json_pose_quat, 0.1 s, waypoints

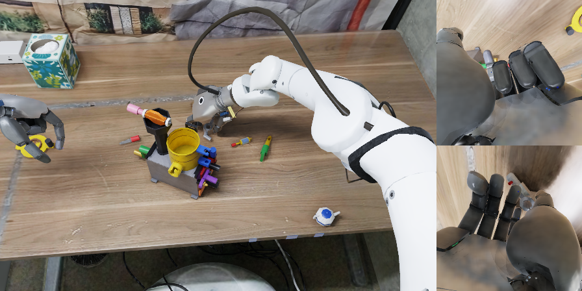R 646 -21 24, -16 8 -98, 51 86 -1, 38, tips -71 139 237, -72 189 234, -92 134 186, -105 129 163, -107 127 139. L 459 323 209, -45 -13 -88, 89 -18 -43, 39, tips -74 136 220, -73 187 220, -36 153 135, -15 153 131, 1 157 123. Camera 23 -17 876, 55 -3 -84, -5 -100 0
{"right": {"position": [0.646, -0.021, 0.024], "rotation": [0.087, -0.265, -0.960, -0.017], "gripper": 0.038, "thumb": [-0.071, 0.139, 0.237], "index": [-0.072, 0.189, 0.234], "middle": [-0.092, 0.134, 0.186], "ring": [-0.105, 0.129, 0.163], "little": [-0.107, 0.127, 0.139]}, "left": {"position": [0.459, 0.323, 0.209], "rotation": [0.100, -0.735, -0.633, 0.222], "gripper": 0.039, "thumb": [-0.074, 0.136, 0.220], "index": [-0.073, 0.187, 0.220], "middle": [-0.036, 0.153, 0.135], "ring": [-0.015, 0.153, 0.131], "little": [0.001, 0.157, 0.123]}}

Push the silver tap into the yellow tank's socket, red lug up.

{"right": {"position": [0.648, -0.021, 0.014], "rotation": [0.087, -0.266, -0.960, -0.020], "gripper": 0.000, "thumb": [-0.073, 0.146, 0.234], "index": [-0.074, 0.181, 0.232], "ring": [-0.105, 0.129, 0.162]}, "left": {"position": [0.459, 0.323, 0.210], "rotation": [0.100, -0.735, -0.633, 0.223], "gripper": 0.041, "index": [-0.072, 0.187, 0.220]}}
